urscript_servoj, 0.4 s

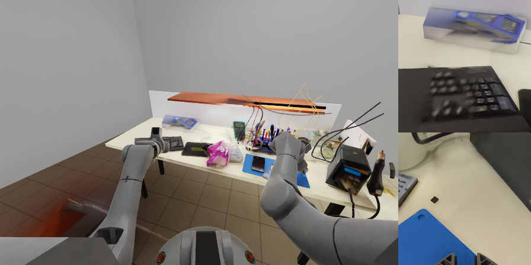R joints -48 18 38 -82 1 -45 -52, 363 -534 35, 27 -65 -71, -93 -38 -1, 14. L joints 68 0 0 -103 1 55 1, 508 233 129, 89 2 -45, 1 -100 -1, 119. Base. Camera -243 26 587, 89 0 -46, -1 -100 -1
servoj([-0.8400, 0.3126, 0.6605, -1.4309, 0.0090, -0.7910, -0.9153]) # right
rq_move(224) # right
servoj([1.1945, -0.0054, 0.0038, -1.7902, 0.0102, 0.9599, 0.0156]) # left
rq_move(2) # left
set_base([0.000, 0.000, 0.0000])

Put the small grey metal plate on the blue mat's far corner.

servoj([-0.8348, 0.2736, 0.6464, -1.4159, 0.0090, -0.8400, -0.8625]) # right
rq_move(233) # right
set_base([0.000, 0.000, -0.0006])
